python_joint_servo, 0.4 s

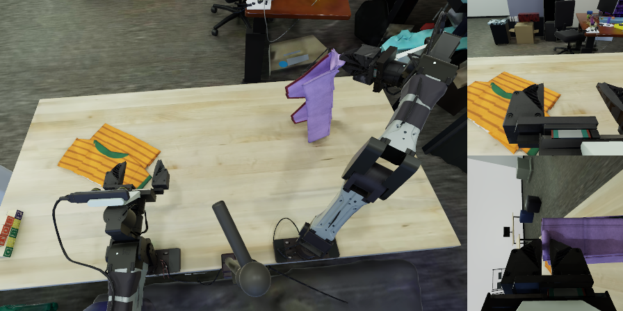R joints -39 109 120 -62 -70 27, 443 -370 352, 76 59 -27, -7 -33 -94, 12. L joints -1 1 1 -2 1 2, 264 243 166, 100 -2 -4, -2 -100 -2, 93. Camera -112 -20 851, 48 -3 -87, -8 -100 -1
right.servo_j([-0.688, 1.910, 2.087, -1.079, -1.223, 0.475])
right.gripper.move(0.012)
left.servo_j([-0.014, 0.016, 0.010, -0.038, 0.017, 0.028])
left.gripper.move(0.093)

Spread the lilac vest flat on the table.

right.servo_j([-0.576, 1.914, 1.990, -0.807, -1.171, 0.654])
right.gripper.move(0.000)
